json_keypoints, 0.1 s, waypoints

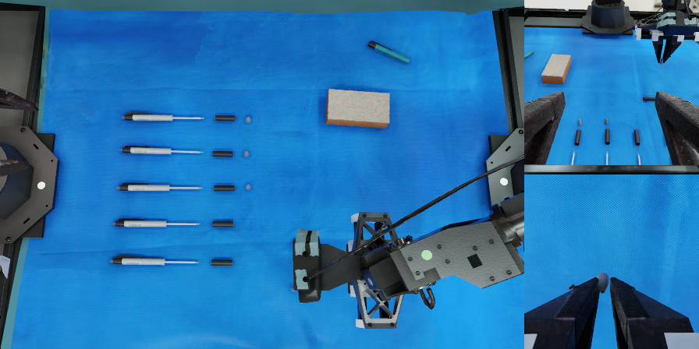R -146 -129 66, -1 8 -100, 100 0 -1, 7. L -5 286 289, -2 -100 -6, -100 1 4, 63. Camera -167 20 769, 24 -1 -97, 0 -100 1
{"right": {"points": [-145.4, -139.1, 185.3, -159.8, -129.4, 65.7, -132.5, -129.4, 65.6]}, "left": {"points": [-3.1, 406.0, 296.6, -46.8, 286.8, 291.0, 36.6, 285.6, 287.9]}}

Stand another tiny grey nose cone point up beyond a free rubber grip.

{"right": {"points": [-86.2, -17.8, 175.4, -96.6, -9.1, 55.7, -76.6, -9.3, 55.6]}, "left": {"points": [-2.5, 405.9, 296.5, -46.2, 286.8, 290.5, 37.1, 285.5, 287.8]}}
